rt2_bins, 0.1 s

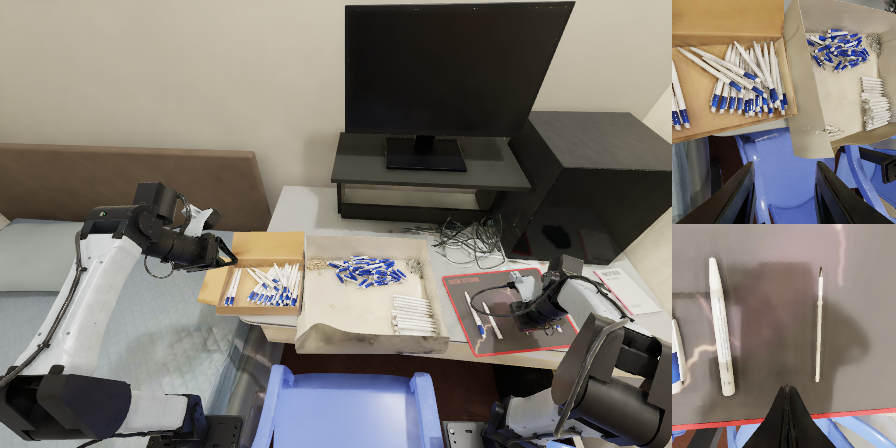R 252 -465 54, 20 -6 -98, 11 -99 8, 2. L 285 266 269, 34 -45 -82, -15 -89 43, 39. Camera -105 -14 791, 70 4 -72, 3 -100 -3

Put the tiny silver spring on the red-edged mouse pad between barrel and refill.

0 127 129 123 131 132 128 255 128 128 128 128 128 128 152
